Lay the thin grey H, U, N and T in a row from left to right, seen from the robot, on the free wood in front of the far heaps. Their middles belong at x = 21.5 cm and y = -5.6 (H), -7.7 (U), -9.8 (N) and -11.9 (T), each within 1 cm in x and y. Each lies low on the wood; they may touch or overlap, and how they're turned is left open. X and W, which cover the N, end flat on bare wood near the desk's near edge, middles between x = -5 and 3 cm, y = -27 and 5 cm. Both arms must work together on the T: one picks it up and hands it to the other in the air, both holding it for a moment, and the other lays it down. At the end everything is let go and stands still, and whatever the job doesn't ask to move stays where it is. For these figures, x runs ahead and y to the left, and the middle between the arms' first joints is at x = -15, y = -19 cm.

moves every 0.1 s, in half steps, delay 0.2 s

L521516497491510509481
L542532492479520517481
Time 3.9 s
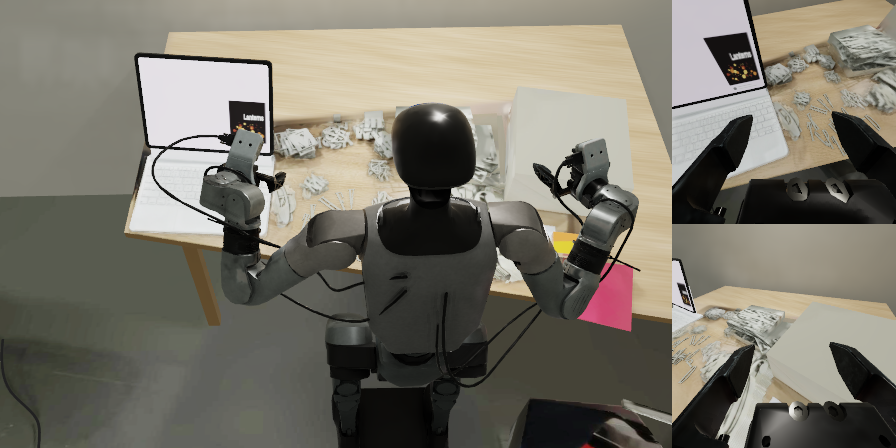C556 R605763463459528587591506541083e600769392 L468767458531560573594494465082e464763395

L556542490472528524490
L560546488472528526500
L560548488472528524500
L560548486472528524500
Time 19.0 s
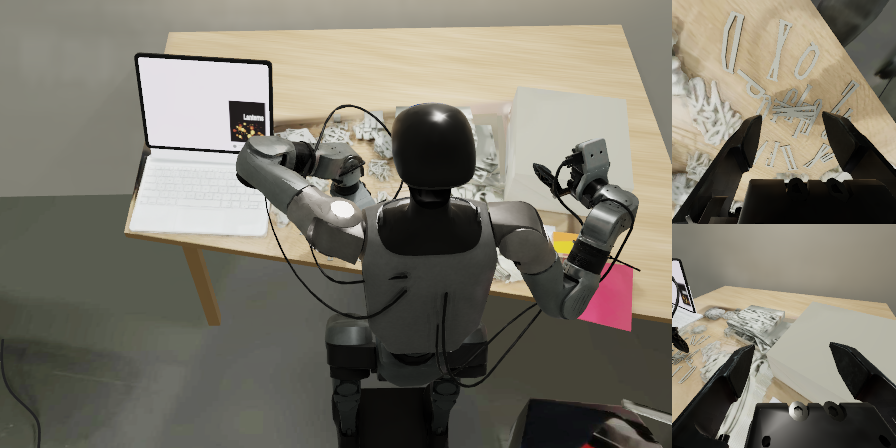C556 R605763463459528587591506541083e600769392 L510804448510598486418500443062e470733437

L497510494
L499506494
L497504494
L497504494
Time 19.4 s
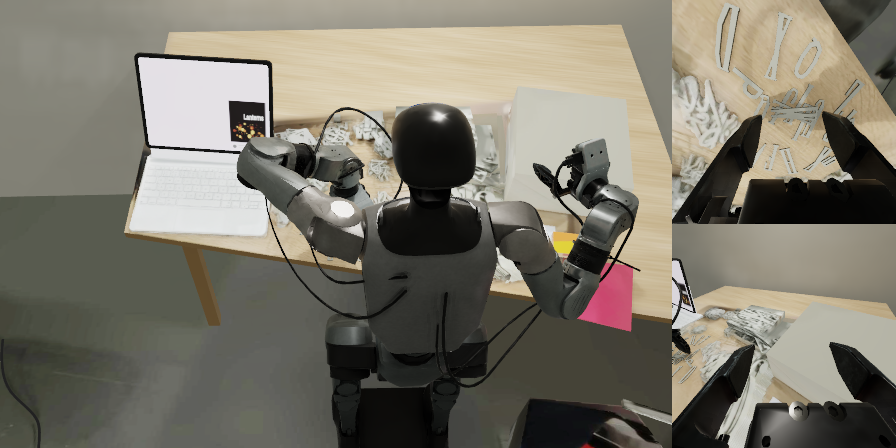C556 R605763463459528587591506541083e600769392 L510805448509599486418500443062e470734437

L497504494
L499502496
hold
hold
hold
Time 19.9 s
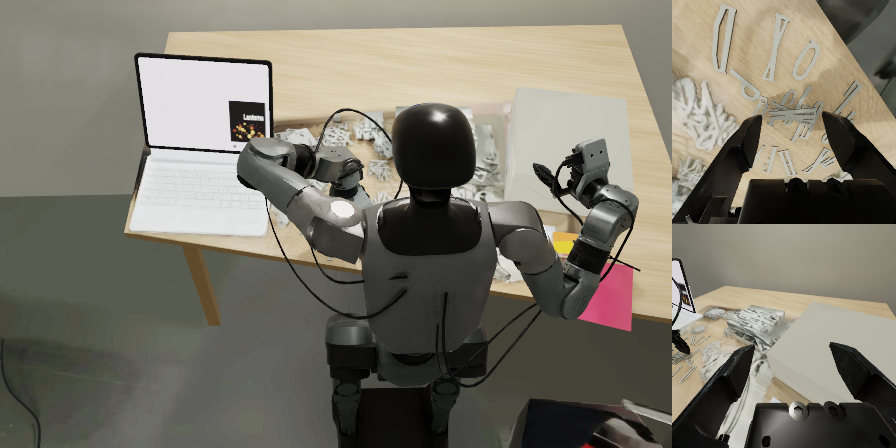C556 R605763463459528587591506541083e600769392 L510806448509598485418499443062e470734437

L500500498500500500484
L500500498500500500484
L500500500500500500492
hold
hold
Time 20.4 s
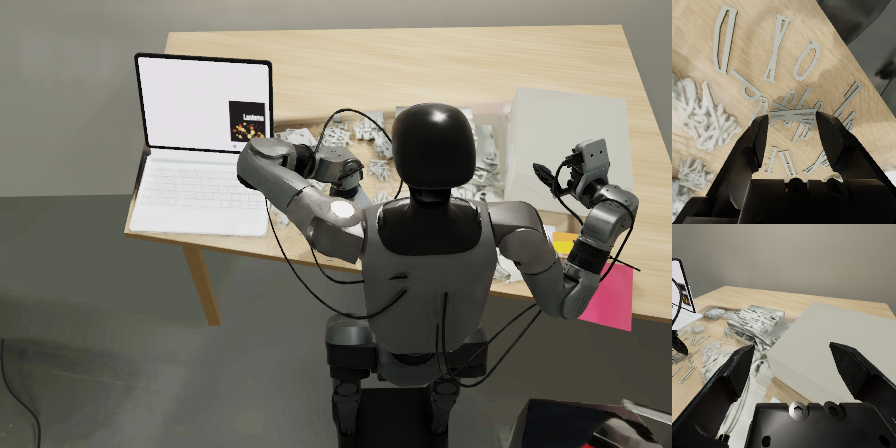C556 R605763463459528587591506541083e600769392 L510806448510598485418500443048e470734437

hold
L500490500
L500480500
L502464500
L504452501
L506464501
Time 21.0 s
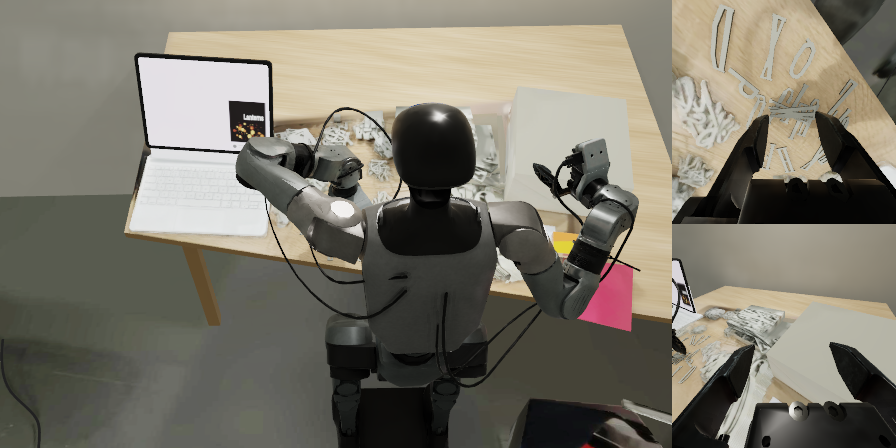C556 R605763463459528587591506541083e600769392 L509804448508599485418498443047e470733437

L506482497
L506494499
L506494501
L506494503
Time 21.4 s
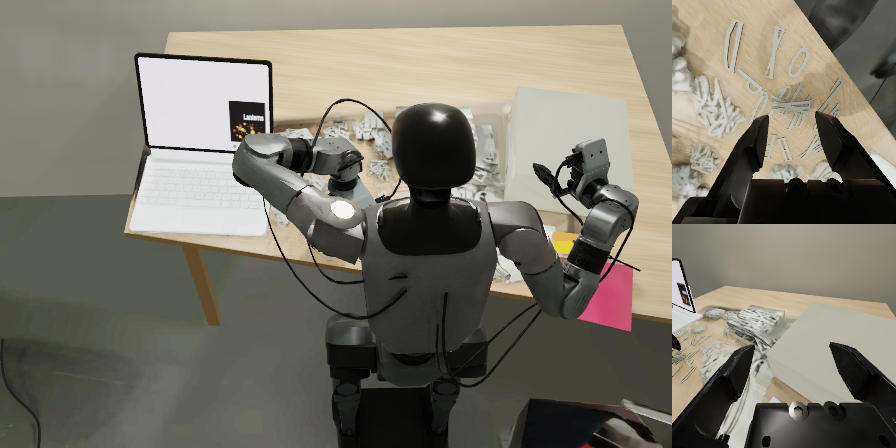C556 R605763463459528587591506541083e600769392 L509799448508599485418498443047e469730436

L506494503
L504496501
hold
hold
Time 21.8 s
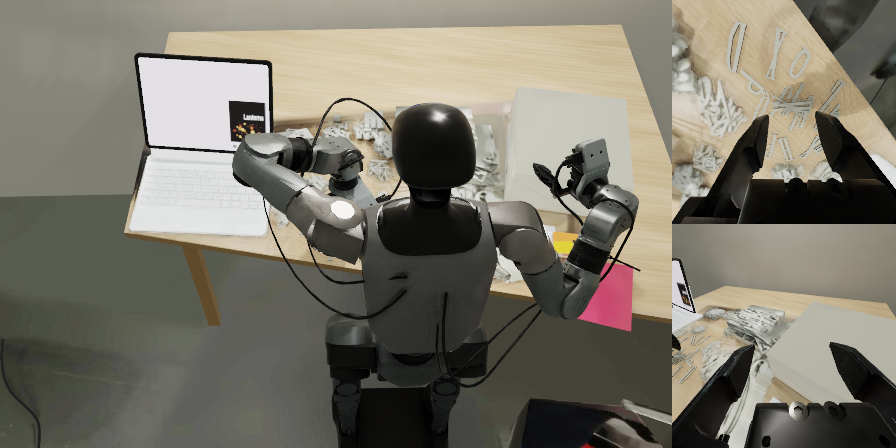C556 R605763463459528587591506541083e600769392 L510799448509598485418499443047e469730436

hold
hold
L500500502500500500515
L500500502500500500515
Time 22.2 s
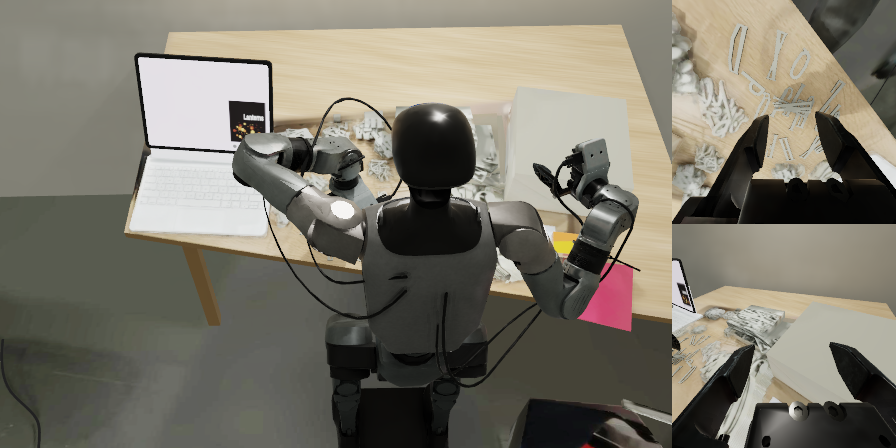C556 R605763463459528587591506541083e600769392 L510799448509598485418499443047e469730436

L500500500500500500508
hold
hold
hold
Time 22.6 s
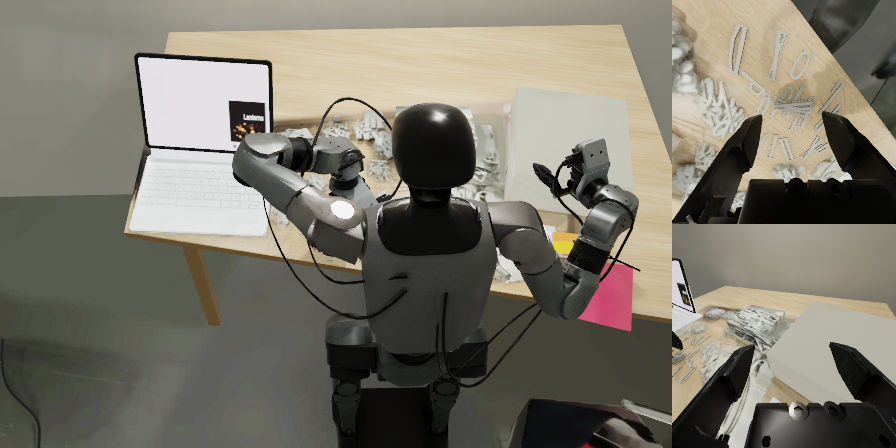C556 R605763463459528587591506541083e600769392 L510799448509598485418499443061e469730436

L498514500
L498524500
L496528497
L494526497500498502500
L494522497
L494520497
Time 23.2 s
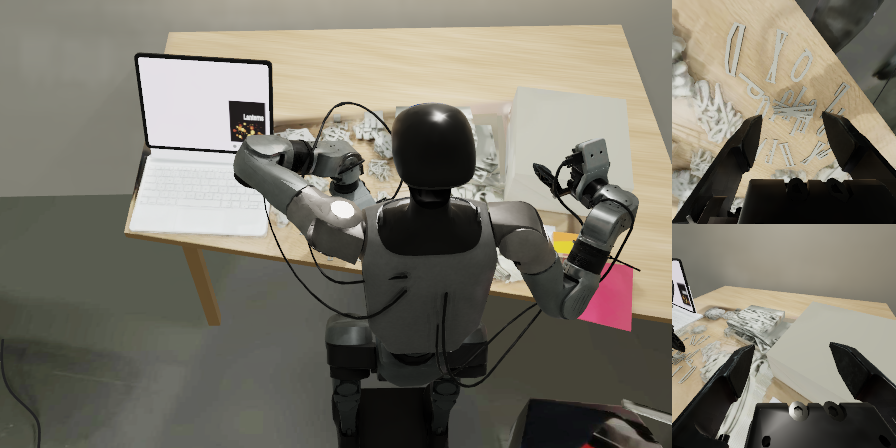C556 R605763463459528587591506541083e600769392 L510801447510598485418499443061e469732436

L494518497
L494520497
L496520497
L496514497
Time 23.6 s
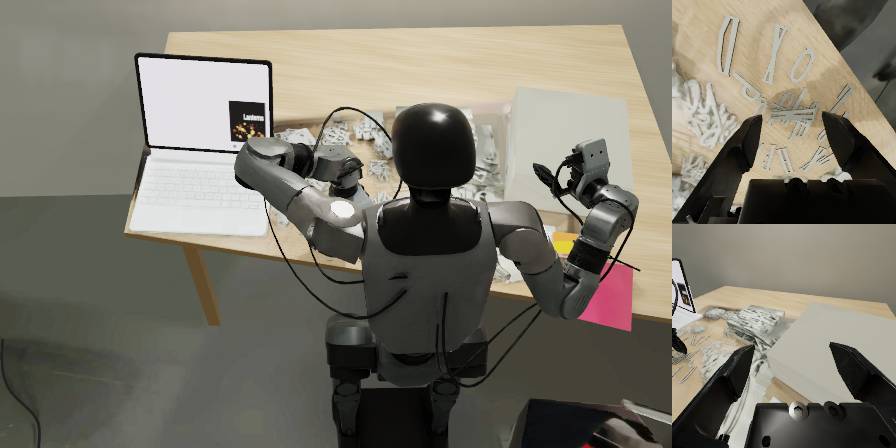C556 R605763463459528587591506541083e600769392 L510804447510598485418499442061e470733437

L496508497
L497506495
L497506495
L497506495
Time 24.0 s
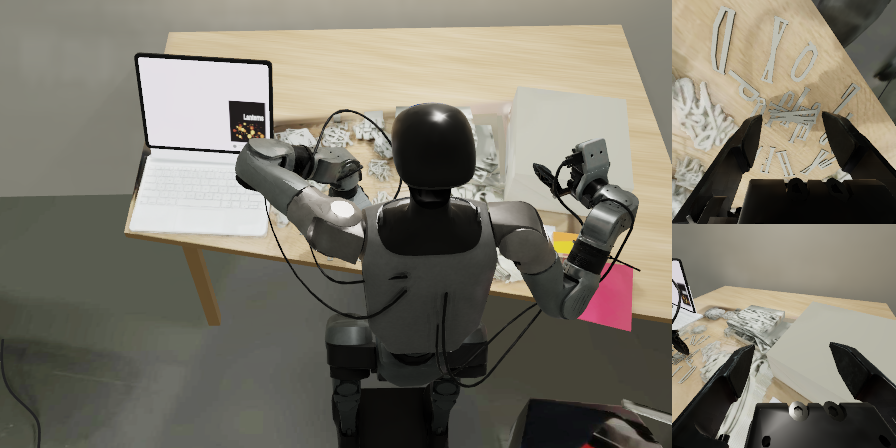C556 R605763463459528587591506541083e600769392 L510806447510598485419499442061e470734437

L498504498
hold
hold
hold
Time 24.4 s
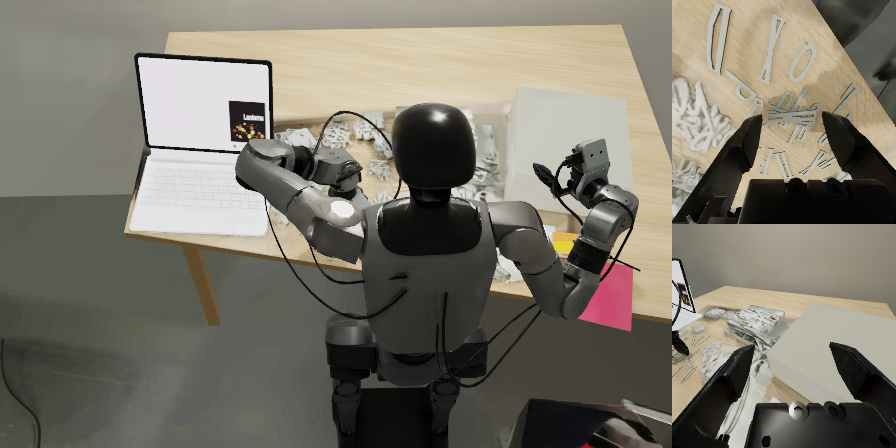C556 R605763463459528587591506541083e600769392 L509806447509598485418499442061e470734437

L500500500500498500485
L500500500500498500485
L500500500500500500492
hold
hold
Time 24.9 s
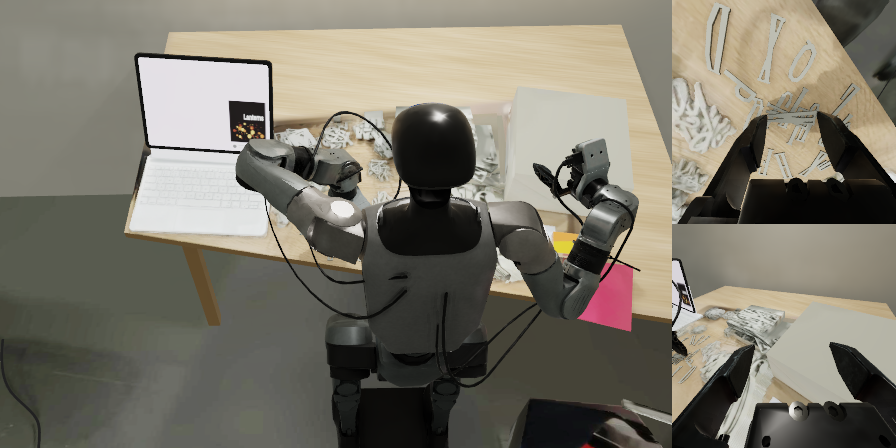C556 R605763463459528587591506541083e600769392 L509806447509598485419499442051e470734437

hold
L500490498500500500506
L500480498
L500462500
L502450500
L504464499
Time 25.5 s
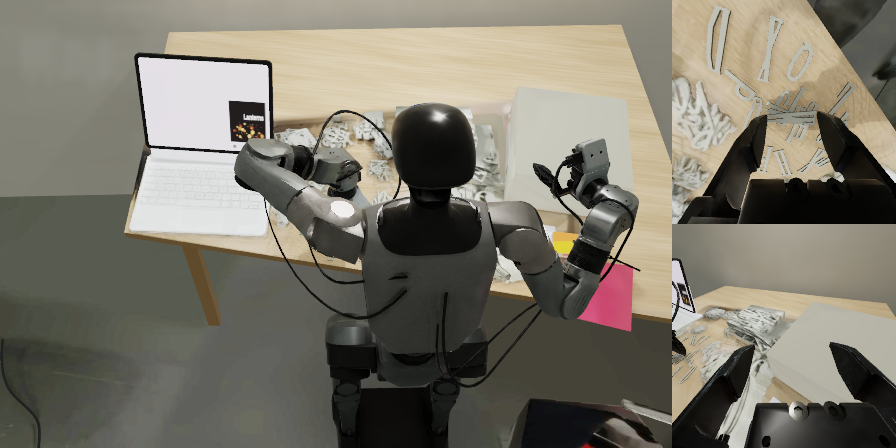C556 R605763463459528587591506541083e600769392 L509804447508599485419498442051e469733436

L506482497
L504494499
L504496501
L504496501
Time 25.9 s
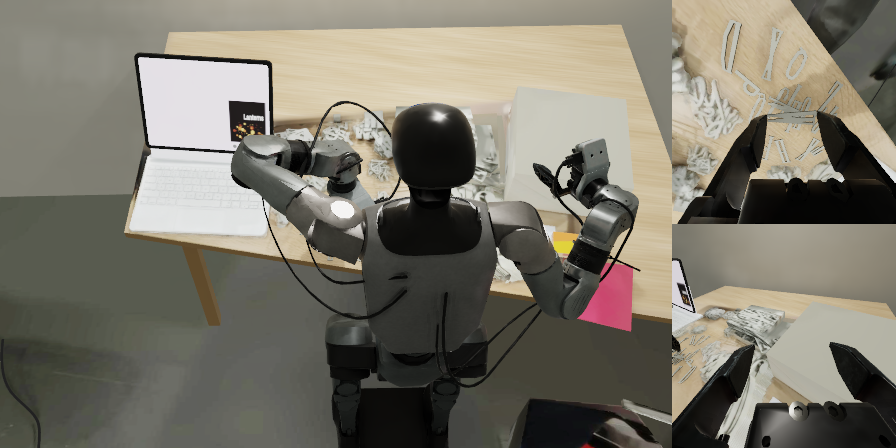C556 R605763463459528587591506541083e600769392 L509800447509598485419498442051e468731435

L504496501
L504496501
hold
hold
hold
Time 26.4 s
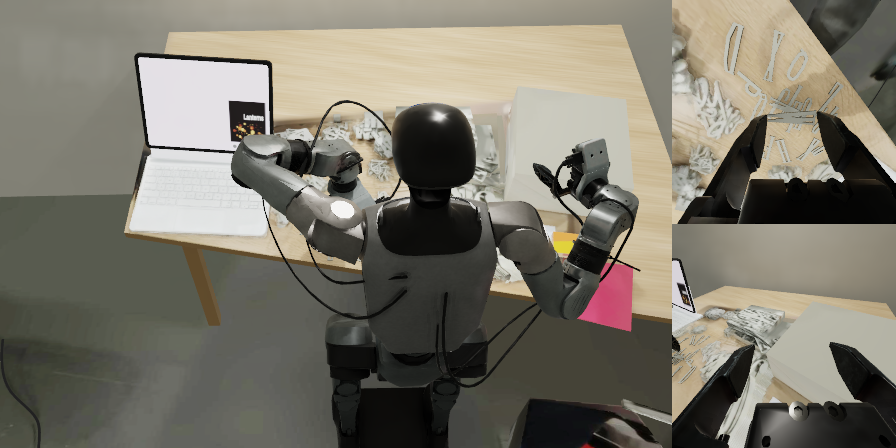C556 R605763463459528587591506541083e600769392 L509799447509598485419499442051e469731436

hold
L528502490500494500500
L554502477500488500500
L571502467500484500500
L548502476500486500500
L549504479502484500500
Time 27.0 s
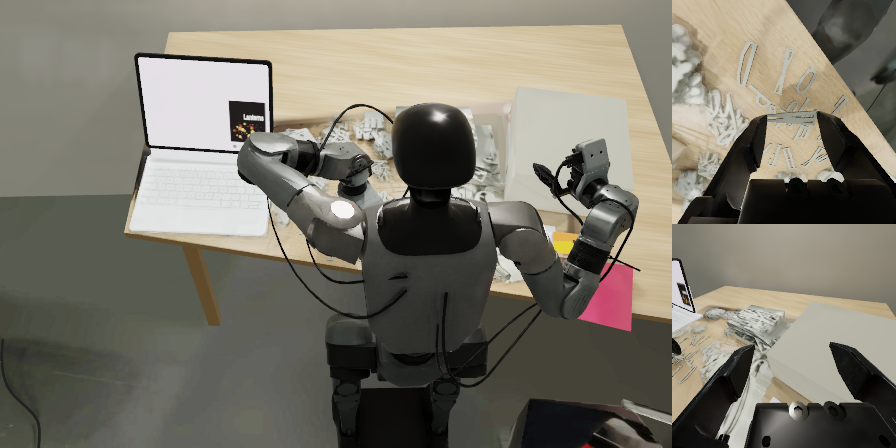C556 R605763463459528587591506541083e600769392 L516799444510598485420499440051e472732438

L558504476502482500500
L571504467500482500500
L545502482500484502500
L540506487502486500500
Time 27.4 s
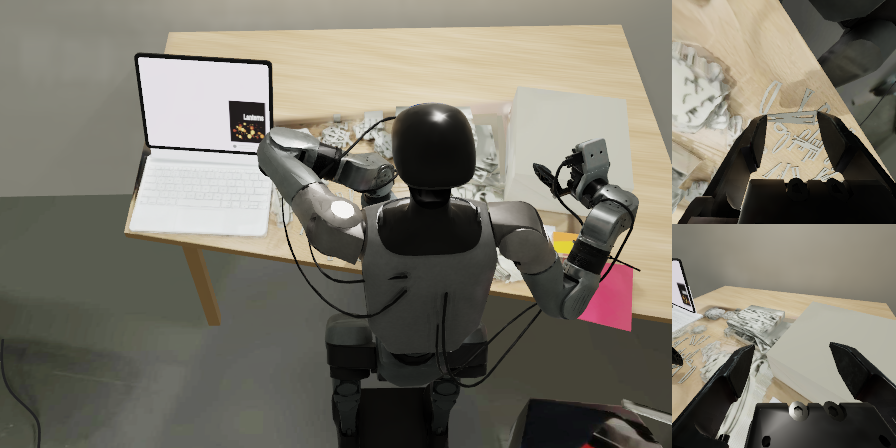C556 R605763463459528587591506541083e600769392 L527800439511598486425499434051e480736444

L538512489502486500500e541540508
L541514483502488500500e544544506
L533510494504488501500
L524506503506490499500
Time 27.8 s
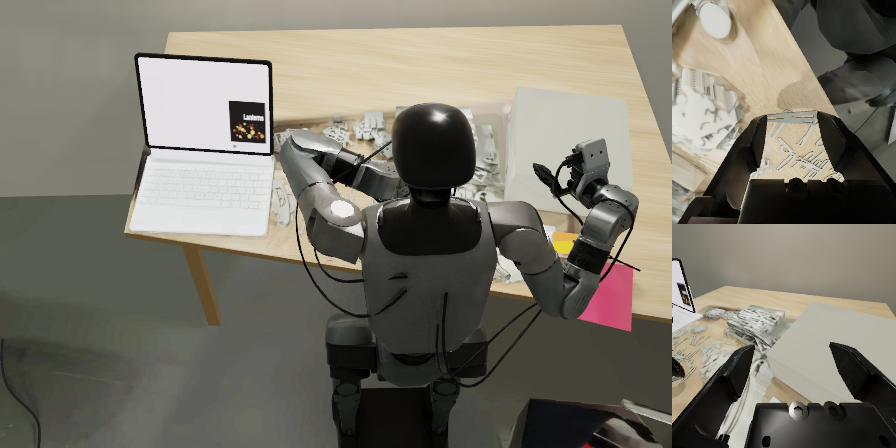C556 R605763463459528587591506541083e600769392 L535801434511598485430498429051e489741447

L513512506504494499500
L507516505
L505518505
L504518503
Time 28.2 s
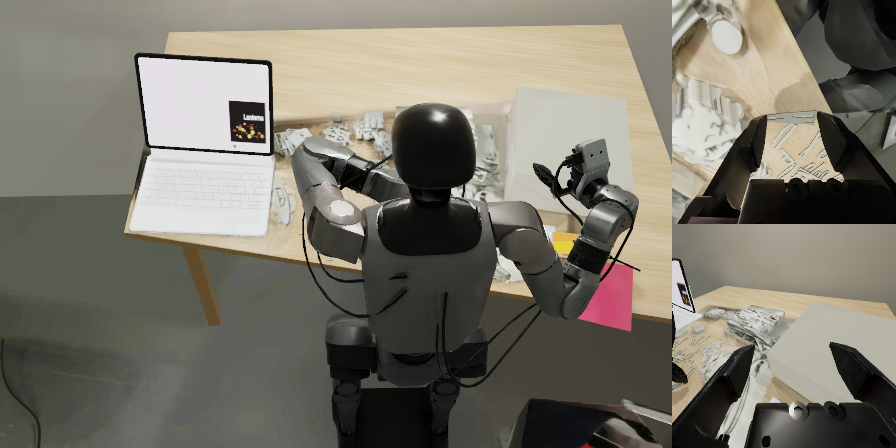C556 R605763463459528587591506541083e600769392 L539803434511599487433498426051e493745447

L504516503
L502516502
L502518502
L502514502
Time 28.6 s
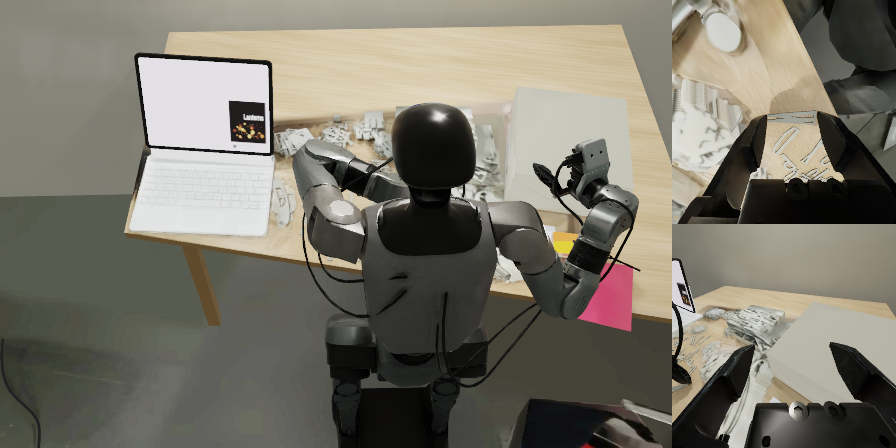C556 R605763463459528587591506541083e600769392 L539805434511599487433498426051e494747447

L504508503
L504504503
L502502500
hold
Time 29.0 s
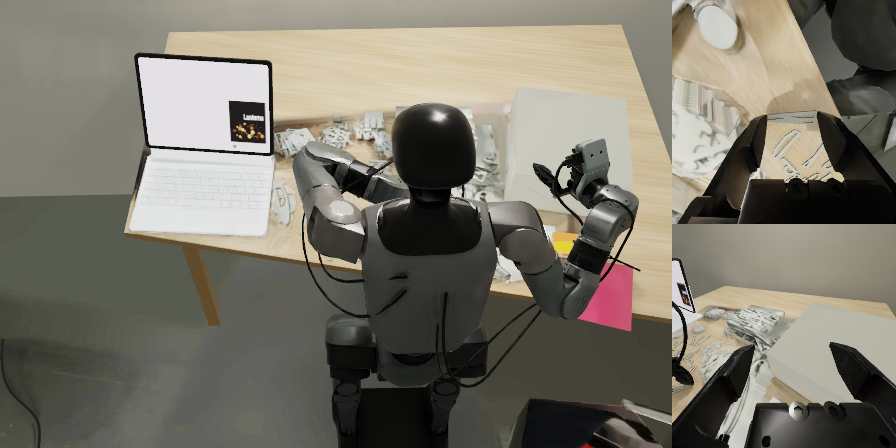C556 R605763463459528587591506541083e600769392 L539807434511599487433498426051e494748447

hold
hold
L500502500500500500514
L500500500500500500507
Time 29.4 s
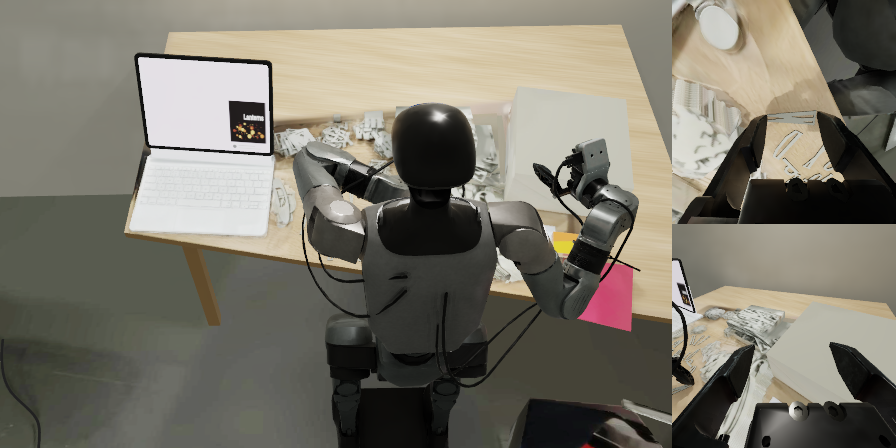C556 R605763463459528587591506541083e600769392 L539807434512599488433499426051e494748447

hold
hold
hold
hold
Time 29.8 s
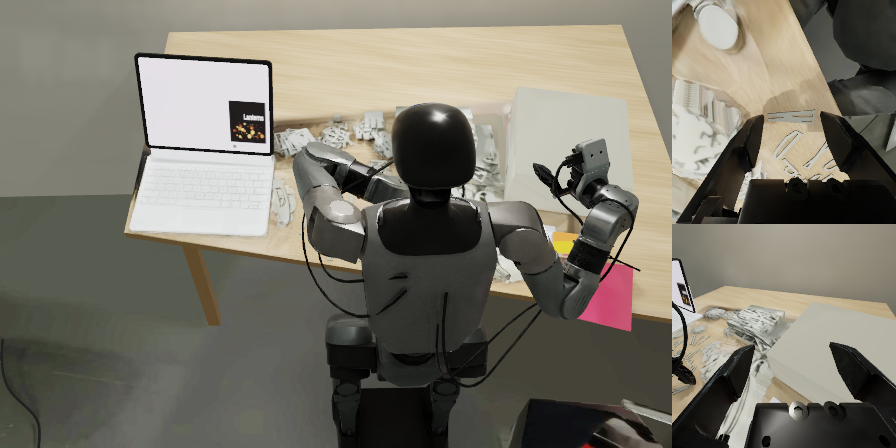C556 R605763463459528587591506541083e600769392 L539807434512599488433499426058e494748447

hold
L495474503
L489448507
L474452511498514500500
L462470513498530500500
L449488517496544499500
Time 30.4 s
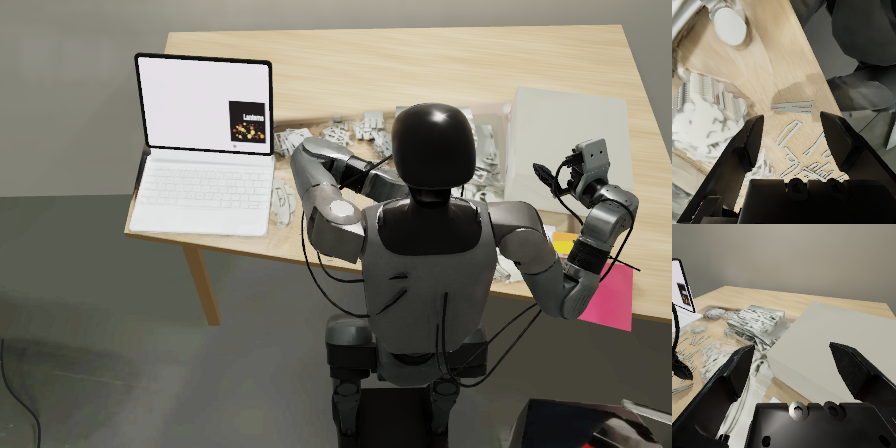C556 R605763463459528587591506541083e600769392 L538802436512599489433500426058e492744447

L445496521498550500500
L440500526498548500500
L438502528498548500500
L440502526498546502500
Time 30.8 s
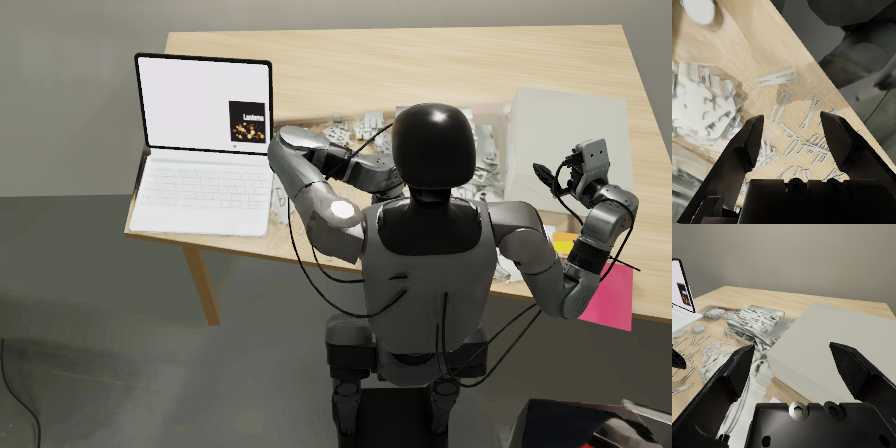C556 R605763463459528587591506541083e600769392 L529799440509599486418500443058e482736445

L446500523498540502500
L457500520500532502500
L472500514500518500500
L478498513500514500500
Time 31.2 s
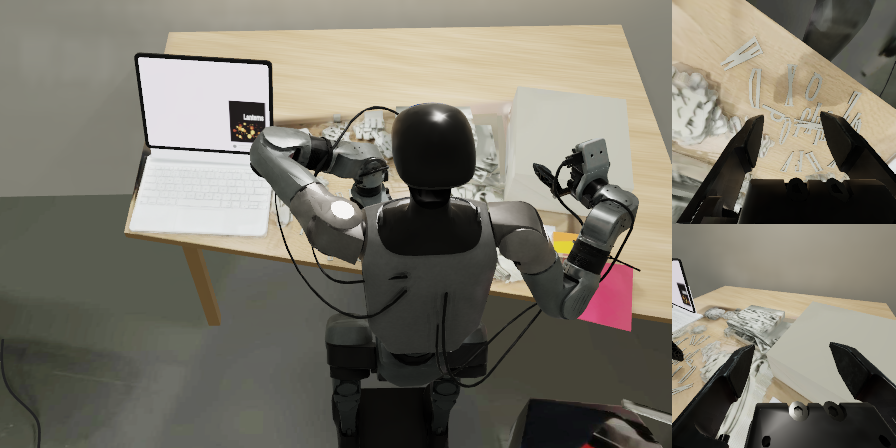C556 R605763463459528587591506541083e600769392 L518799444505598483405500468058e475732441

L478498513500512500500
L478498513500512500500e491504493
L480498511500510500500
L484496512500508500500
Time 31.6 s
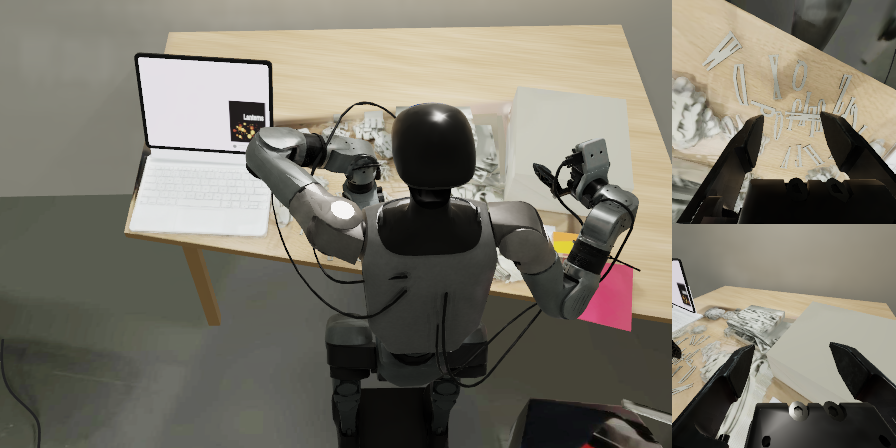C556 R605763463459528587591506541083e600769392 L514800445504598483403500477058e474732440

L486496514500506500500
L486496512500506500500
L486496512500506500500
L490496511
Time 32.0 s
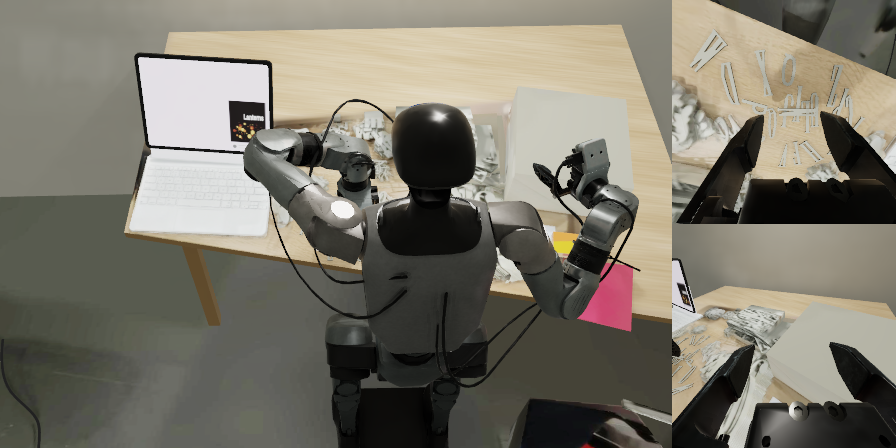C556 R605763463459528587591506541083e600769392 L512800447502598482401499483058e473732440

L495498509
L497498506
L497496506
L499496504
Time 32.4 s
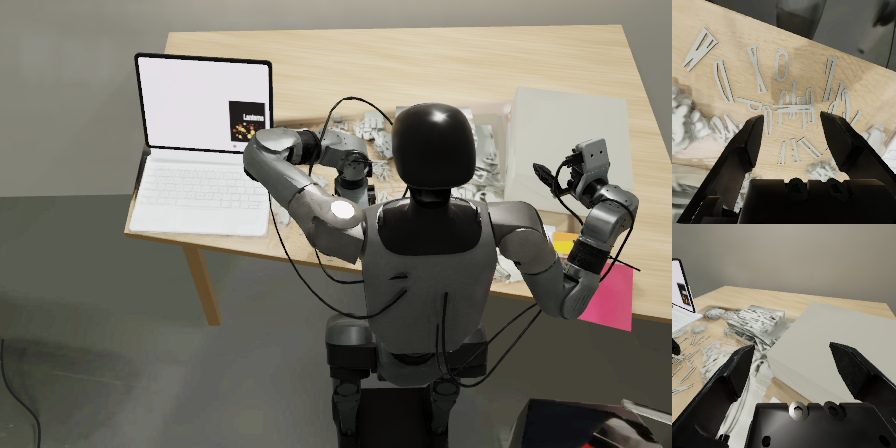C556 R605763463459528587591506541083e600769392 L510800448501598482401499486058e473732440

L499496504
hold
hold
hold
hold
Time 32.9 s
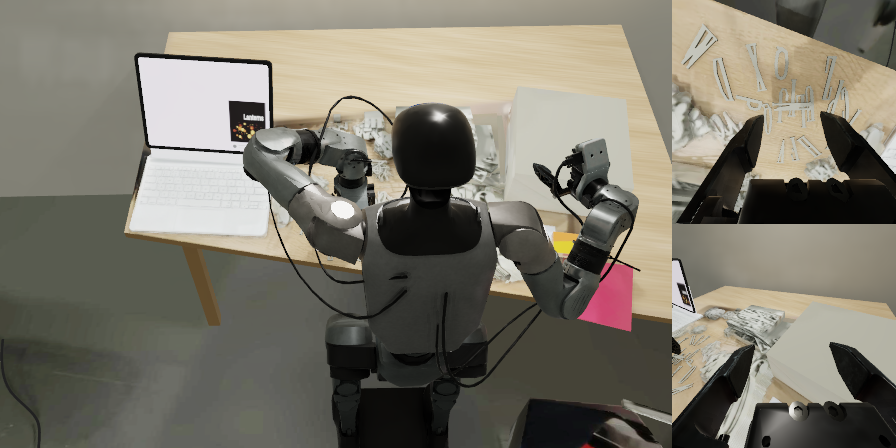C556 R605763463459528587591506541083e600769392 L510799448502598482401499486058e473732440

hold
L498512500
L498524498500498500500
L496530497
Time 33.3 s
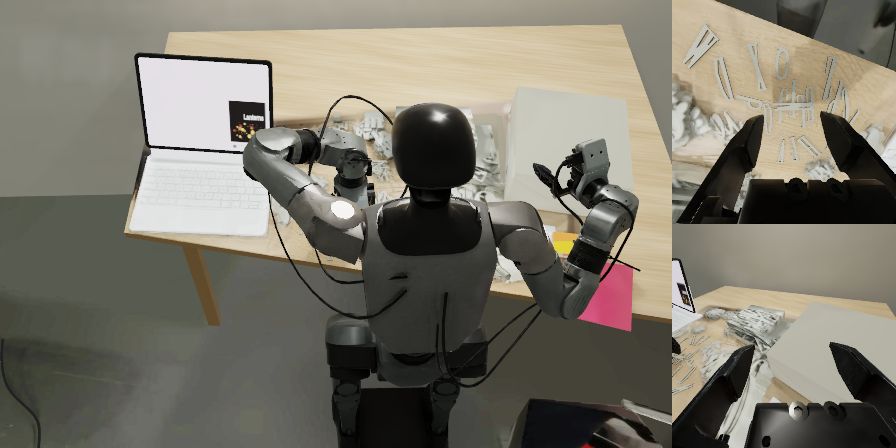C556 R605763463459528587591506541083e600769392 L510799448502598482401500485058e473732440

L496526497
L496520497502498500500
L498518498
L498518498
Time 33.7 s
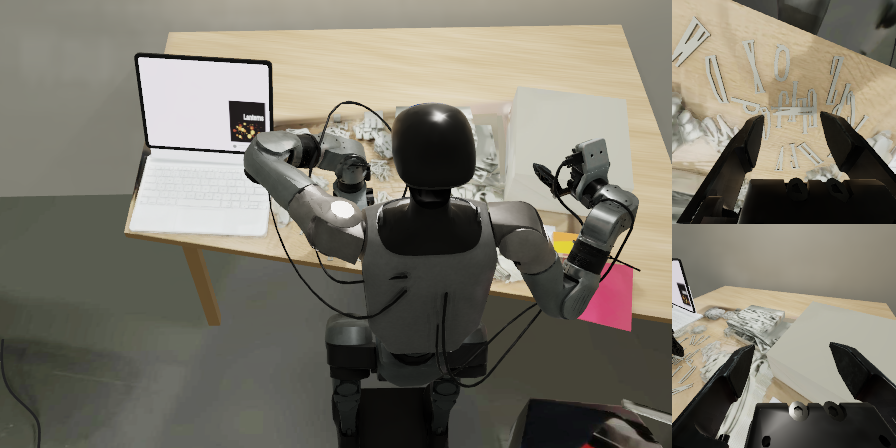C556 R605763463459528587591506541083e600769392 L510803448503598482401500484058e473734440

L498518498
L498518498
L498514498
L498508498
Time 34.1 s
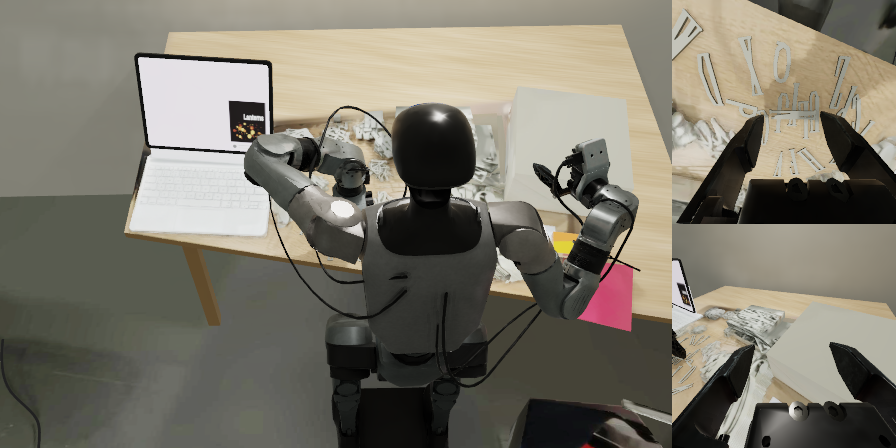C556 R605763463459528587591506541083e600769392 L510806447503598482402500483058e473735440

L498506498
L499504496
L498504498
L498504498
L498504498
hold
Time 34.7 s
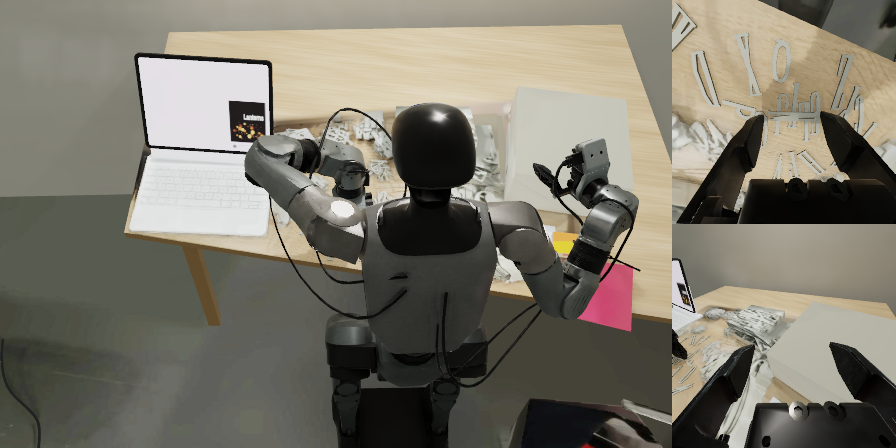C556 R605763463459528587591506541083e600769392 L510807447503598483402500483058e473736440

hold
hold
L500500500500498500489
L500500500500498500489
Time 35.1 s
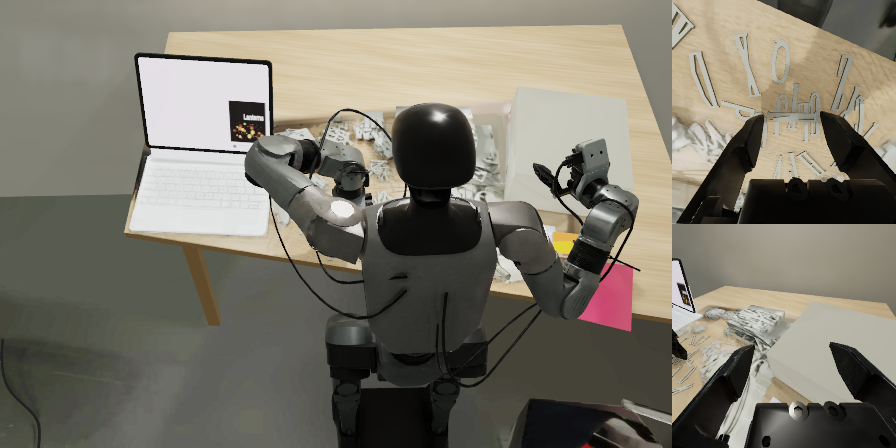C556 R605763463459528587591506541083e600769392 L510807447503598483401500483058e473736440

L498500500500498500495
hold
hold
hold
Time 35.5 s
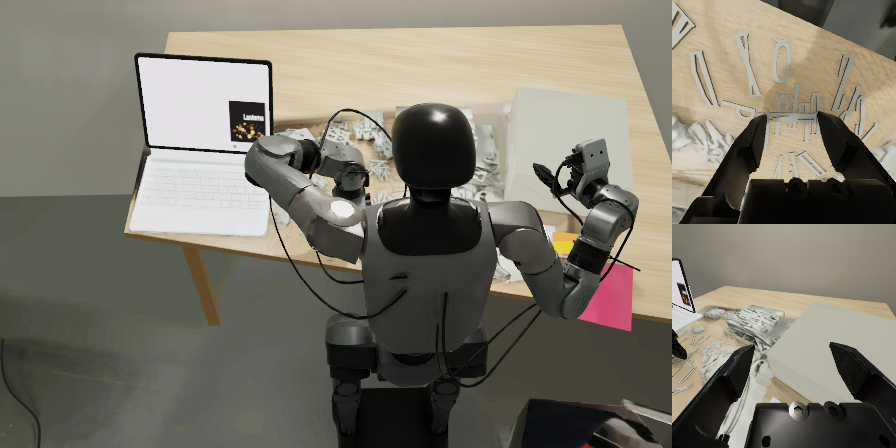C556 R605763463459528587591506541083e600769392 L510807447503598483402500482052e473736440

L500490500500500502506
L500480500
L502462498
L506450499
L508462499
L508480497
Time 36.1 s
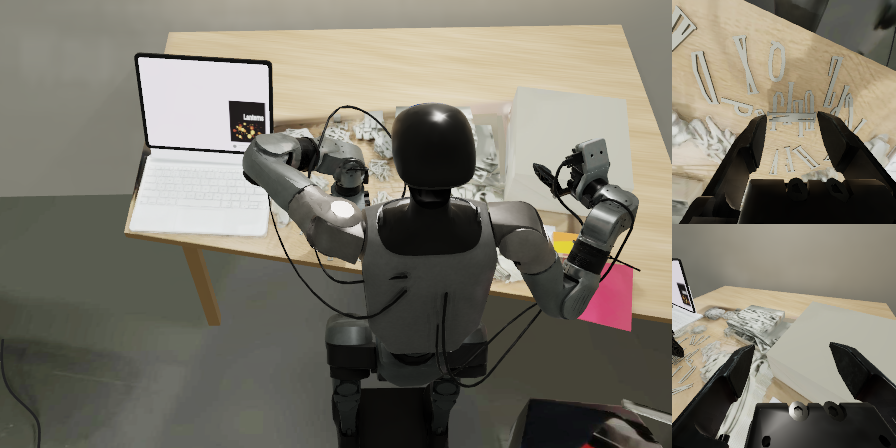C556 R605763463459528587591506541083e600769392 L508803447501599483402498482052e473734439

L508492499
L508494501
L508494503
L508494503
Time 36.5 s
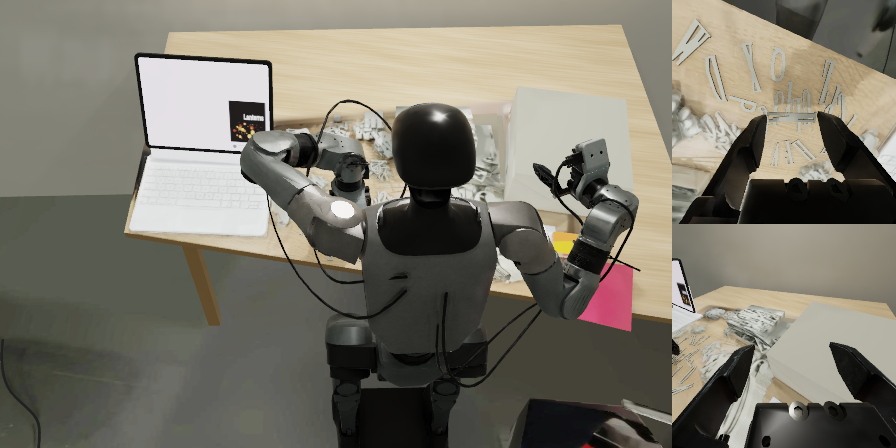C556 R605763463459528587591506541083e600769392 L509800447501598483402498481052e472732439

L506494501
L504498501
L502498500
hold
hold
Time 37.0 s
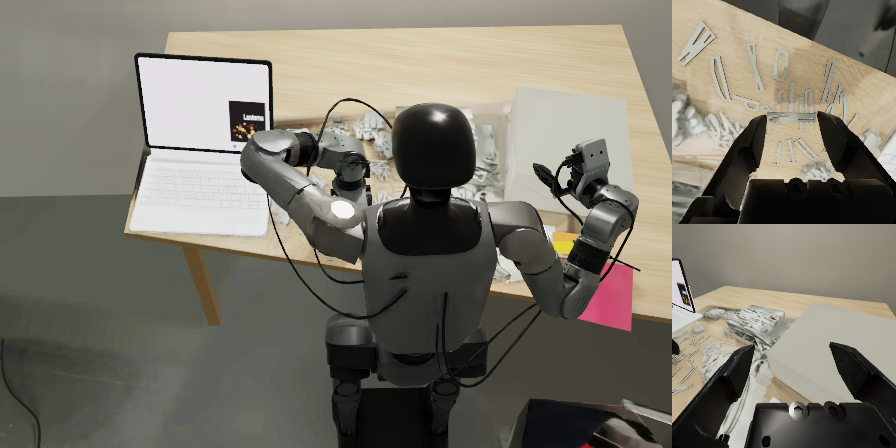C556 R605763463459528587591506541083e600769392 L510800447502598483402499482052e472732439

L500500516500484498500
L502500533500468498500
L500500544500456500500
L499502548500454500500
L500502546500454500500
L499502548500452500500
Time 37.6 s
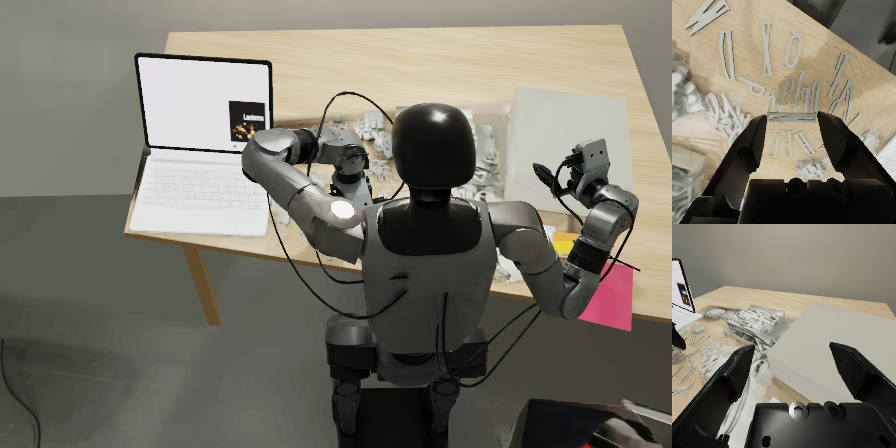C556 R605763463459528587591506541083e600769392 L510800452506598483406500466052e473732439

L499502548500452500500
L499502548500452500500
L497500548500452500500
L497500550500452500500
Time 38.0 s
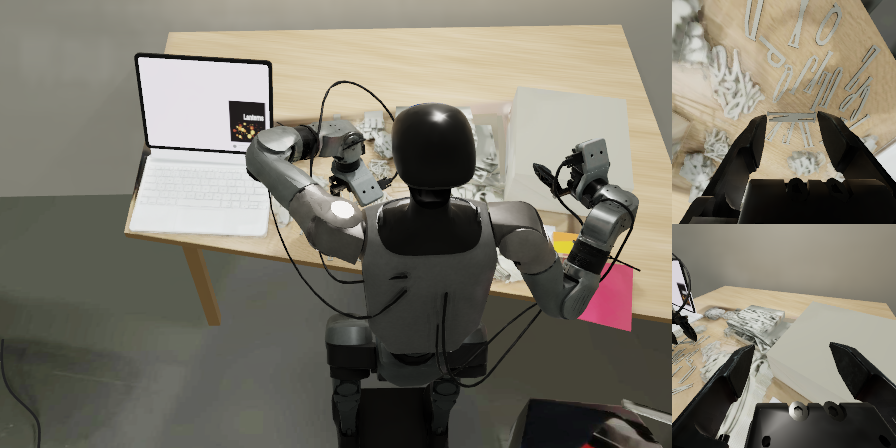C556 R605763463459528587591506541083e600769392 L511800461511598486420500439052e474734441

L497500550500452500500e511518508
L497500550500452500500e513520508
L497498552502450500500
L499496554502450500500
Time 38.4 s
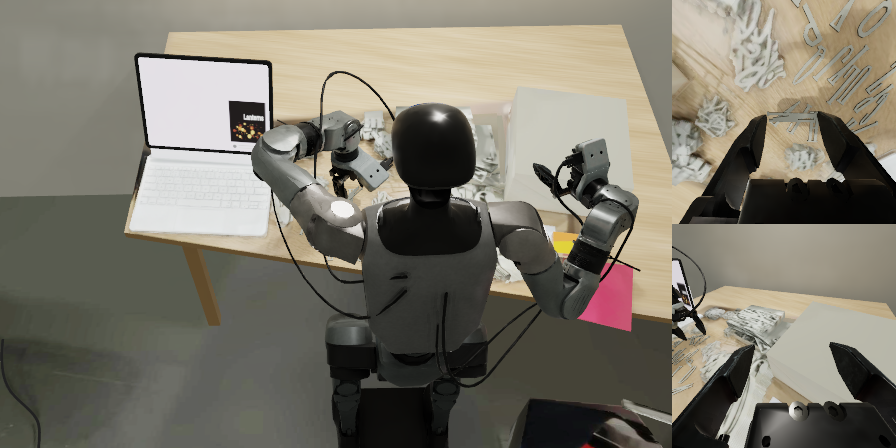C556 R605763463459528587591506541083e600769392 L512801468513598488437499422052e476735442

L497498552502452502500
L495498552500452502500
L493498552502450502500
L493498553502450500500
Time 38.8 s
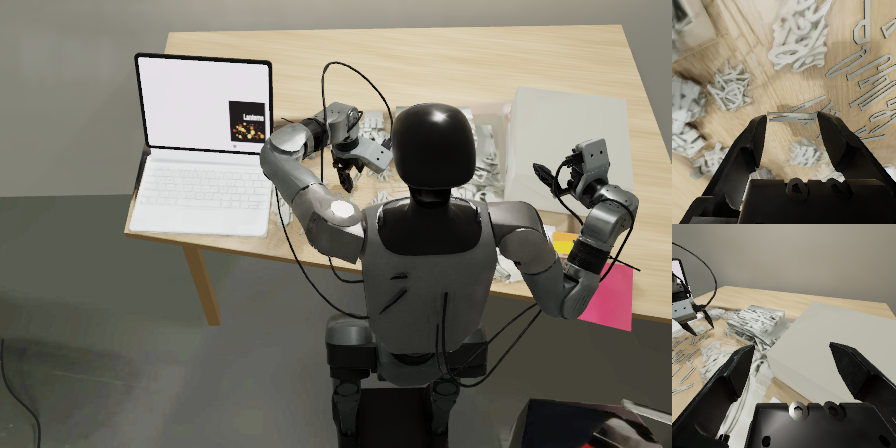C556 R605763463459528587591506541083e600769392 L513801476516598492460499408052e480738444

L491498549502450500500
L489500547502450500500
L488506541502458502500
L489512537502468502500
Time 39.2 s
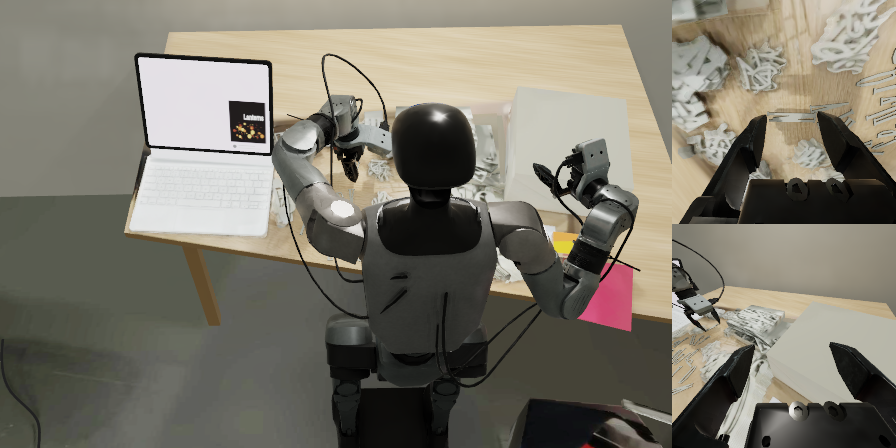C556 R605763463459528587591506541083e600769392 L513801485517598497490498400052e486740446

L488510529502478502500
L485512518502488502500
L486514510502494502500
L491514507
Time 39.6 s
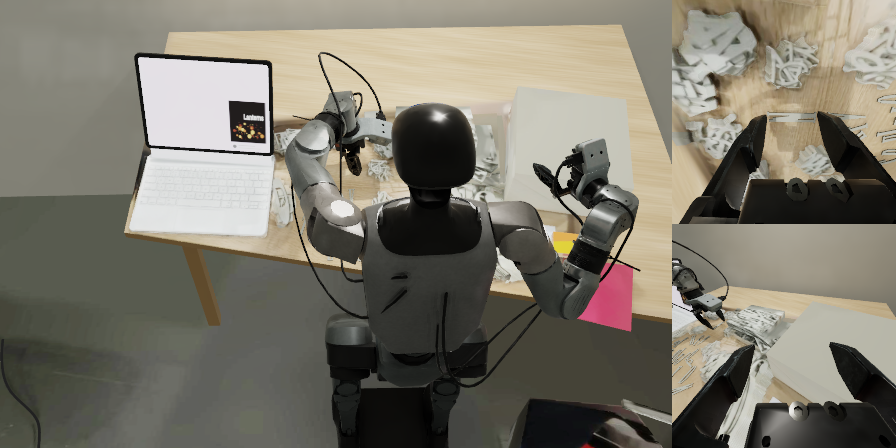C556 R605763463459528587591506541083e600769392 L513803489518598499503498400052e491742448

L491514505
L491512507
L489514507
L489512507
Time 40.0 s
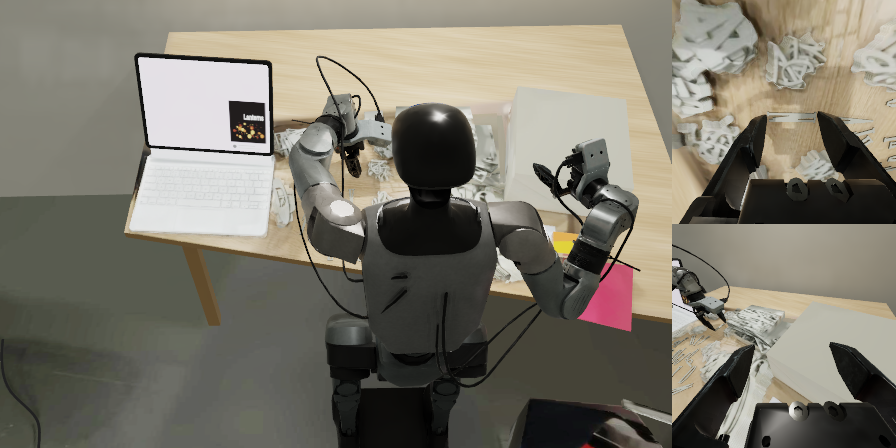C556 R605763463459528587591506541083e600769392 L513805489518598499505498400052e492744448

L487506506
L487502504
L489500505
L489502505
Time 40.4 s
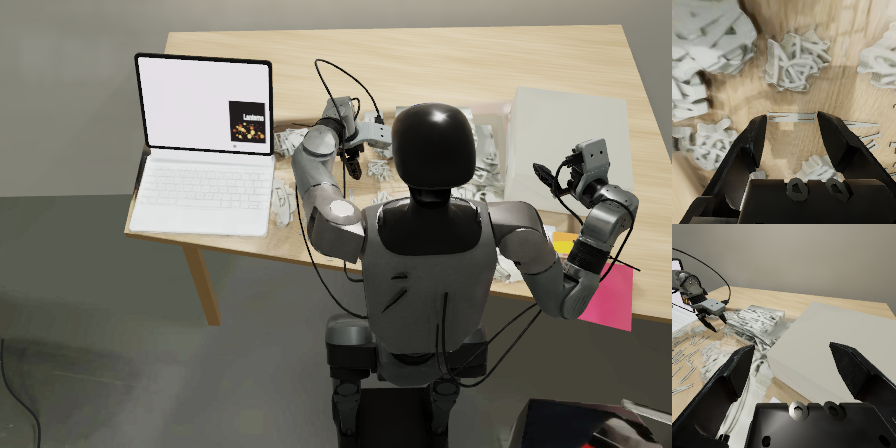C556 R605763463459528587591506541083e600769392 L514807490519598499505498400052e493745448

L487502504
L492500503
L494500501
L496500501
